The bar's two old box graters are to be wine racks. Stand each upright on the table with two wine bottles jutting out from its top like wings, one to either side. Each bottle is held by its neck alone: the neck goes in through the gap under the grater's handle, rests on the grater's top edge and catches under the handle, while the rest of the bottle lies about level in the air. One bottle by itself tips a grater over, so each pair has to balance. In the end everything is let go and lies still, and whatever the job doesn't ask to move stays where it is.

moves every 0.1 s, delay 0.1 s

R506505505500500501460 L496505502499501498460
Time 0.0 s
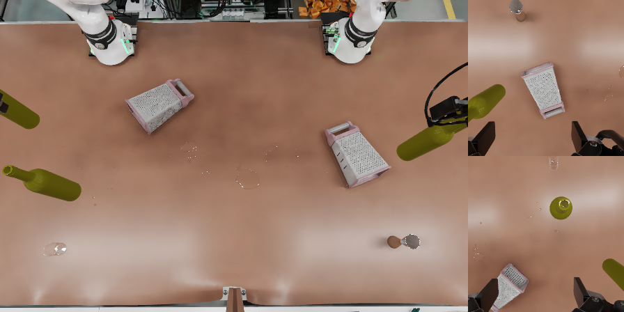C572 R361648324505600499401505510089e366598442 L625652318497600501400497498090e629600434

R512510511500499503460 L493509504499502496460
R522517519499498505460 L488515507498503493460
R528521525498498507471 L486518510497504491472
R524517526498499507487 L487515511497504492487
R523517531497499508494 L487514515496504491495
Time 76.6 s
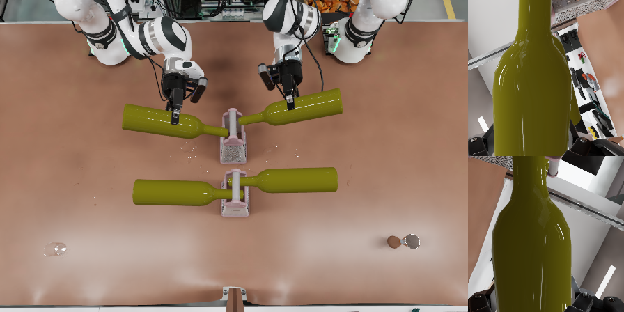C572 R456697332501500400541409500077e399604448 L547697344502501400540591502077e606600449

R506509500 L492510500
R508510500 L492511500
R510512501 L491513501
R512513501 L487515501
R513513500 L485516501
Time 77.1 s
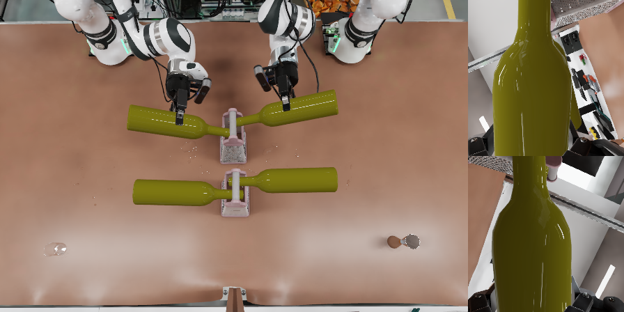C572 R459699332502500400540408501077e403606450 L544698344502500400540592501077e601602451

R512514499 L484517501
R512514498500500499490 L484517500499500502490
R508516497500500495490 L487518500499500505490
R504518497500501492490 L491519499499500507490
R497519496500501489490 L498521499499500511490
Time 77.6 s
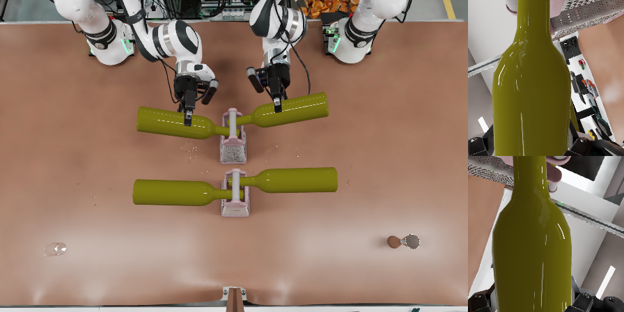C572 R464703333502500400537407501077e409609451 L538702344502500400538593501077e594605452

R493519496500501487490 L503521499499500513490
R491516496501500489490 L505518499500500512490
R490514497501500490490 L507516498500500511490
R491513497501500492490 L508515498500500510490
R490512498501500492490 L508515499500500510490
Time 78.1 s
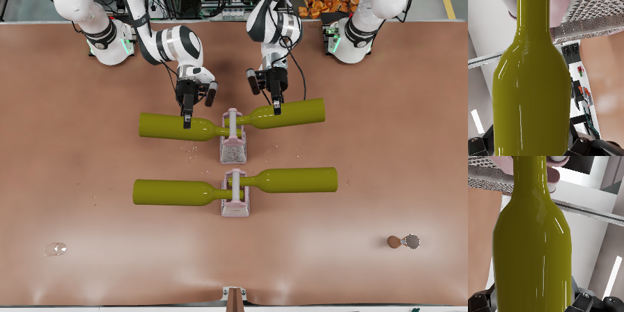C572 R464707332502499400524403501077e414612452 L538707344502500400525597500077e589607453

R491511498501500493490 L508514499500500509490
R491511498501500493490 L508513499500500509490
R490511498501500493490 L508513499500500509490
R491509498501500495490 L508511499500500507490
R492507499500500497490 L507509499500500505490
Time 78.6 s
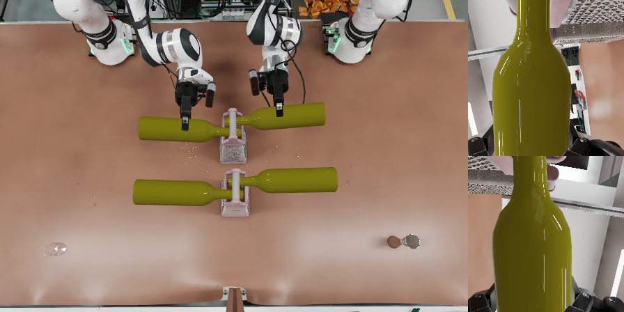C572 R462710332501500400515401501077e415613451 L539710344502500400515599500077e587608453

R493505499 L506507499
R493504499e497498494 L506506499
R493504499e497498494 L506505499
R493503499 L506505499
R493503499 L505505499
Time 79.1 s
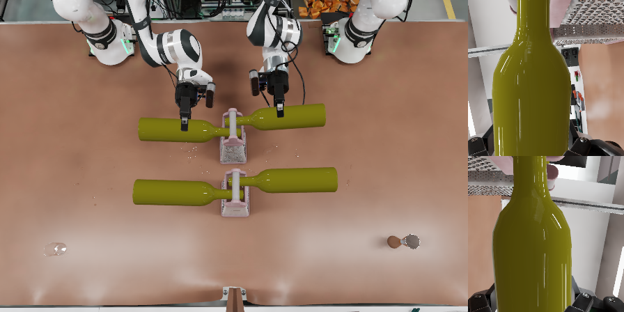C572 R462711332501499400513401501077e416613451 L540710344502500400513599500077e586609453

R494502499 L504504500
R494502500 L504503500
R494502500 L504503500
R494502501 L504503500
R494503502 L504503500
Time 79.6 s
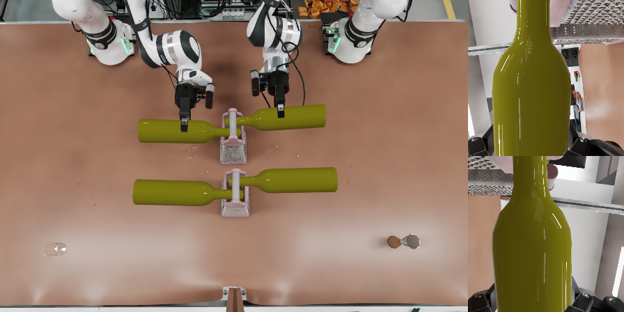C572 R462710331502499400513401502077e416614450 L540711344502500400512599500077e586609453

R494503502 L504502500
R494503502 L503502500
R494503502502501500514 L503502500500500499514
R494503503502501501513 L503502500500500499513
R494502503502501501513 L503502500500500499513
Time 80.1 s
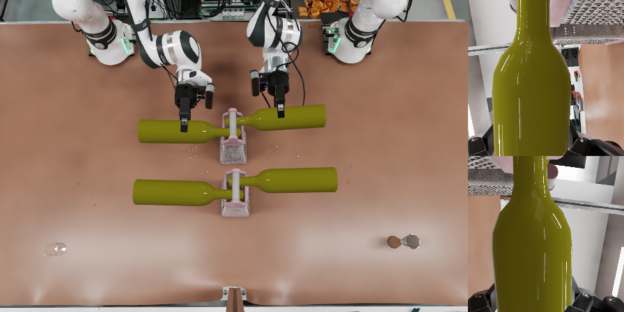C572 R462711331502499400514401502082e415613450 L540711344502500400512599500082e586609453

R495502503502500500508 L503502500500500499507
R503498503 L499500502
R507496504 L495498503
R507496504 L495497503
R505498503 L495497503
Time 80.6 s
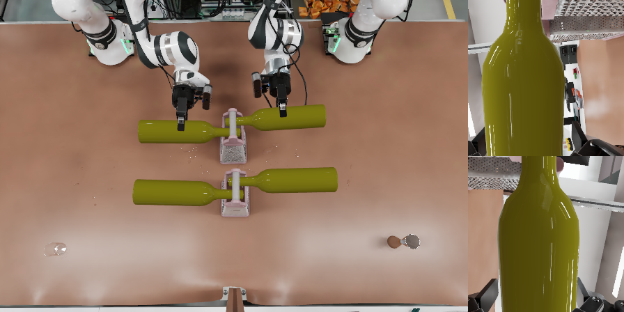C572 R460711331501500400514401500090e415613449 L542712343503500400514599500090e585609453

R504499502 L495497502
R502500501 L496497502
L497497501
R504499502 L496496503
R506498504 L496495506
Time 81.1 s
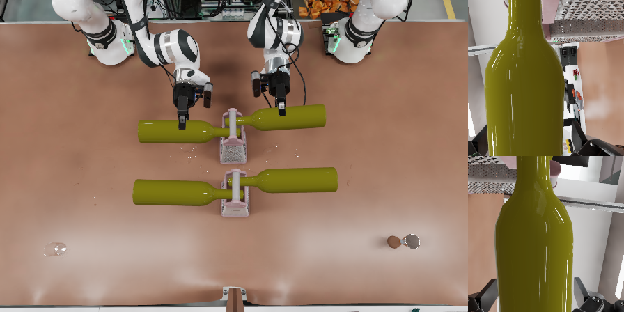C572 R461711332502501400513401500090e414612450 L541712344502500400514599500090e585609453

R505498511 L497496513
R503498518 L499496521
R500498528 L502497530
R496497533 L506498536
R494497529498504500500 L509499532
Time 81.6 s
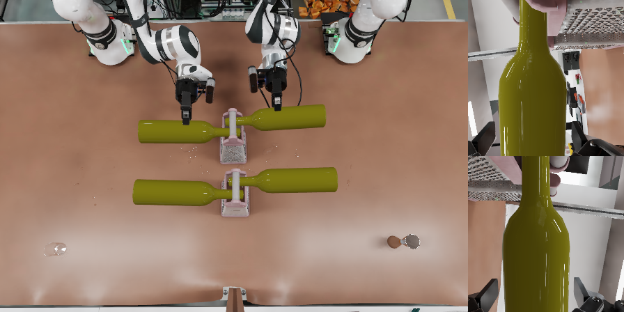C572 R464711339505501400514401499090e413611451 L537711351499498400513599498090e585609455

R493496526498504500500 L511499529502497500500
R493496522499504500500 L513498524502497500500
R493497519499504499500 L514498521502497500500
R493496516499504499500 L514498519503497500500
R493496511499504499500 L514498515503496500500
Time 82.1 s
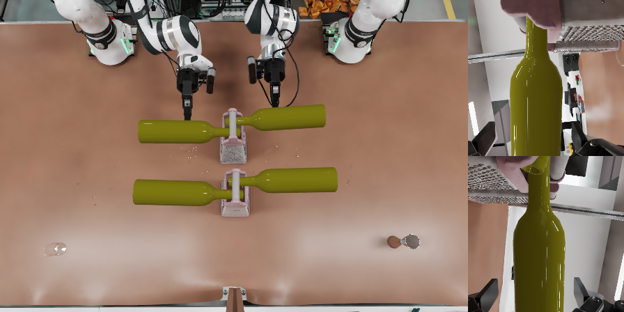C572 R464712347505501400514401499090e410610454 L536711359499497400513599497090e586608458

R492496510498504500500 L513498513503496500500
R492496509498504500500 L512498513502496499500
R493497510498504500500 L512498513502497499500
R494497511499503499500 L512499514502497499500
R494496511499503499500e496498500 L512499514502497499500
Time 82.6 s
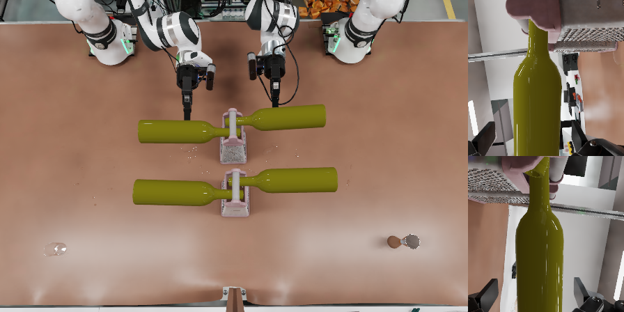C572 R463712351505501400514401500090e409609455 L537711362499498400512599497090e587608459

R493496508499504499500 L512498511503497499500
R492496505499504499500 L512498508503497499500
R492496501499504500500 L512498505503496499500
R492497499499504500500 L513498504502496499500
R493497499499504500500 L512498504502496499500
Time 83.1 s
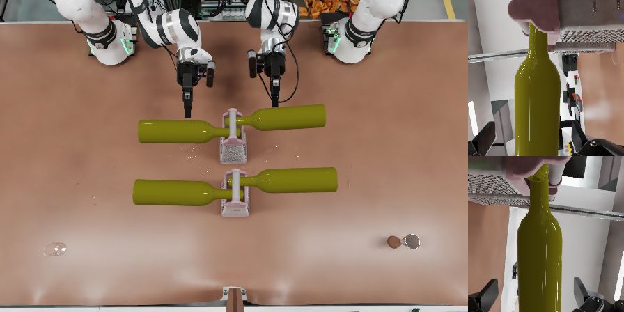C572 R463711353505501400514401500090e408608455 L537711364499498400512599498090e588607459

R493497499499504499500 L512498504502496499500
R494498499499503499500 L509498504502497499500
R497499499 L506498503
L503498502
L501499501
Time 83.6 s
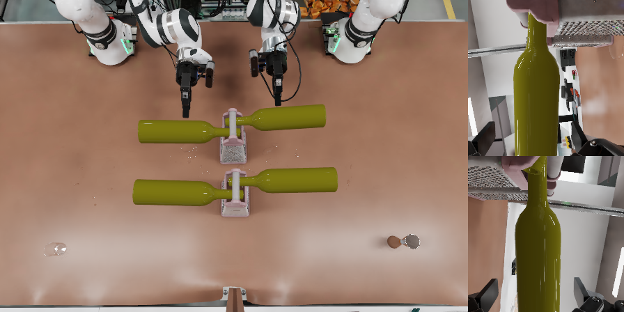C572 R462711353502500400514401500090e408608455 L540711365502500400513599500090e590606459

hold
hold
hold
hold
hold
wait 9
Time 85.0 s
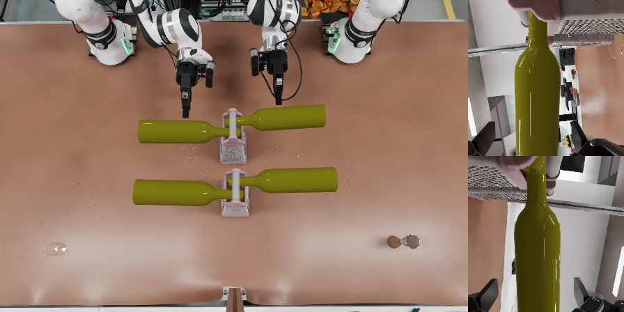C572 R462710353502500400513401500090e408608455 L540711365502500400513599500090e591606459

hold
hold
hold
hold
hold
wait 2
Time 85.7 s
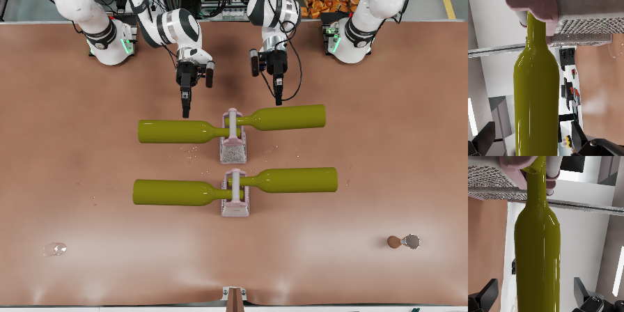C572 R462710353502500400513401500090e408608455 L540711365502500400513599500090e590606459

hold
hold
hold
hold
hold
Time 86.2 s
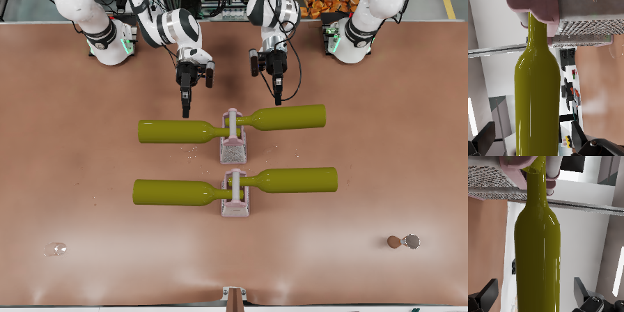C572 R462710353502500400513401500090e408608455 L539711365502500400513599500090e590606459

hold
hold
hold
hold
hold
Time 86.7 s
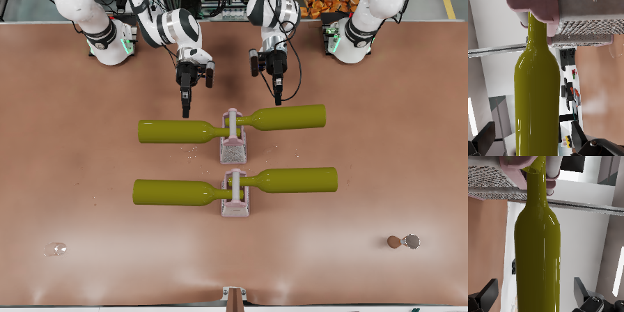C572 R462710353502500400513401500090e408608455 L540711365502500400513599500090e590606459

hold
hold
hold
hold
hold
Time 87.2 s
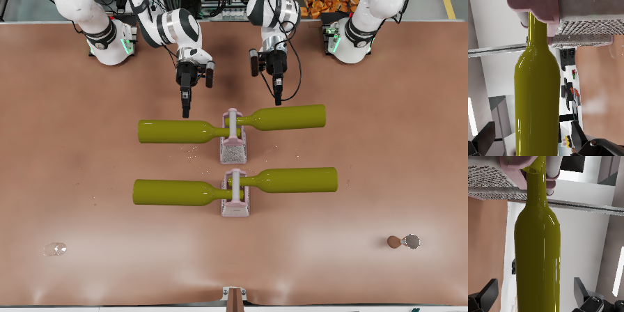C572 R462710353502500400513401500090e408608455 L540711365502500400513599500090e590606459

done
